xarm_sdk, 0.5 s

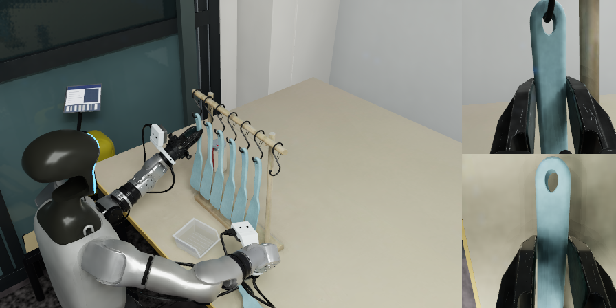R 305 -162 34, -5 60 -80, 93 -25 -25, 20. L 451 170 253, 86 -15 49, -18 -98 1, 20. Camera -218 -757 957, 54 62 -57, 76 -65 0
right.set_servo_cartesian([304.8, -161.5, 34.3, -162.6, -33.0, 65.2])
right.set_gripper_position(206)
left.set_servo_cartesian([451.4, 169.7, 253.2, 0.7, -60.7, 169.1])
left.set_gripper_position(209)

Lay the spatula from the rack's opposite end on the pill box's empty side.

right.set_servo_cartesian([305.5, -161.9, 16.8, -163.2, -32.4, 65.6])
right.set_gripper_position(0)
left.set_servo_cartesian([441.6, 169.1, 254.9, -2.1, -68.6, 171.0])
left.set_gripper_position(0)
